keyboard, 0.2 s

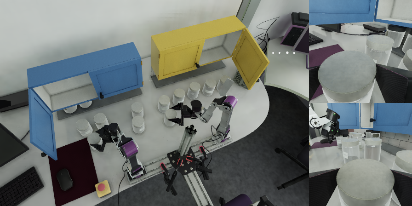R 113 1170 645, -97 24 6, 6 0 100, 77. L -366 1173 472, -93 33 13, 15 1 99, 75. Camera 1273, 1 85 53, 100 -1 0

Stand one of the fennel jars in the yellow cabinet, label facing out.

R> x40 L> x40
